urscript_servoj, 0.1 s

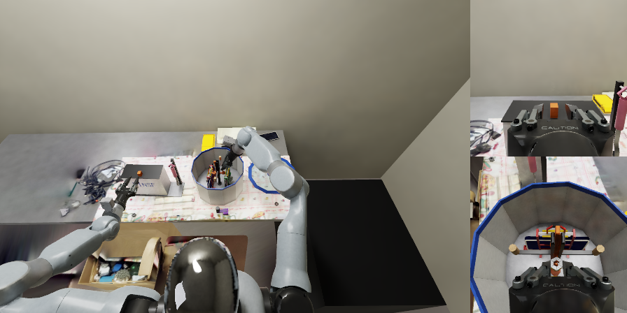R joints -135 -79 80 41 74 -19 -63, 685 -11 177, 9 45 -89, 98 -18 1, 21. L joints 89 17 -25 -104 -101 -28 -9, 603 439 240, 98 -9 -20, -9 -100 0, 39. Camera -51 -62 1164, 64 -2 -77, -5 -100 -2
servoj([-2.3585, -1.3848, 1.3974, 0.7138, 1.2895, -0.3384, -1.0956]) # right
rq_move(203) # right
servoj([1.5507, 0.3051, -0.4317, -1.8218, -1.7598, -0.4940, -0.1565]) # left
rq_move(156) # left

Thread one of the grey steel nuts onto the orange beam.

servoj([-2.3809, -1.3738, 1.4296, 0.7157, 1.2642, -0.3444, -1.0875]) # right
rq_move(255) # right
rq_move(154) # left
